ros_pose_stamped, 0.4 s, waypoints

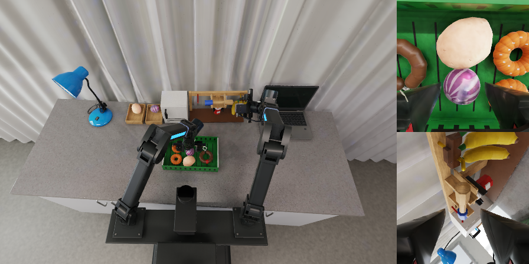R 552 -258 214, 60 58 -55, -67 -2 -74, 48. L 361 5 37, 0 0 -100, 2 100 0, 62. Camera -133 -39 1094, 50 0 -86, 0 -100 0
right_pose: {position: {x: 0.5517, y: -0.2580, z: 0.2142}, orientation: {x: -0.709, y: 0.523, z: -0.078, w: 0.468}}
right_gripper: {position: 0.0484}
left_pose: {position: {x: 0.3611, y: 0.0054, z: 0.0371}, orientation: {x: 0.009, y: 1.000, z: 0.002, w: 0.001}}
left_gripper: {position: 0.0623}

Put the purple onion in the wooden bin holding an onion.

right_pose: {position: {x: 0.5517, y: -0.2580, z: 0.2143}, orientation: {x: -0.709, y: 0.523, z: -0.078, w: 0.468}}
left_pose: {position: {x: 0.3615, y: 0.0053, z: 0.0357}, orientation: {x: 0.010, y: 1.000, z: 0.001, w: 0.002}}
left_gripper: {position: 0.0214}
